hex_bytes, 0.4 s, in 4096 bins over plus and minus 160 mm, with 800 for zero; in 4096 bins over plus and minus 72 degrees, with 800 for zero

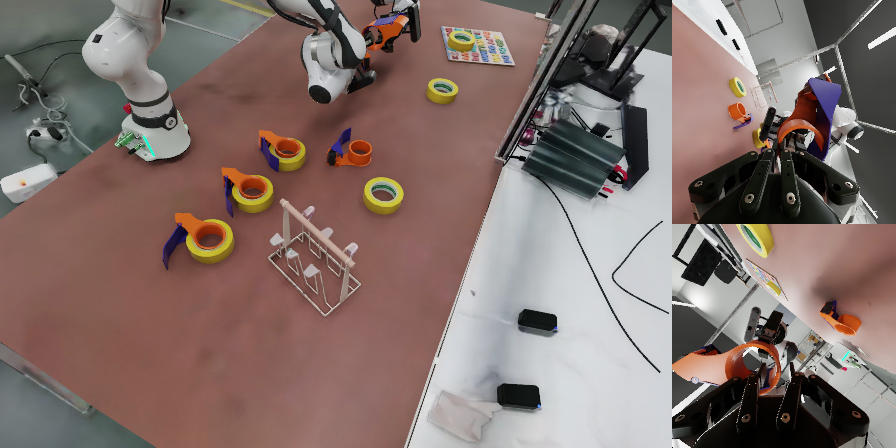R 136 636 1250, 42 0 91, -69 66 31, 42. L 189 652 1254, -43 -3 -90, -31 -93 17, 8. Camera 873, 5 80 60, 100 -6 0

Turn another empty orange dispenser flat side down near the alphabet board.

8088015947FE7FE7FD8877FD80370280E800805FF5
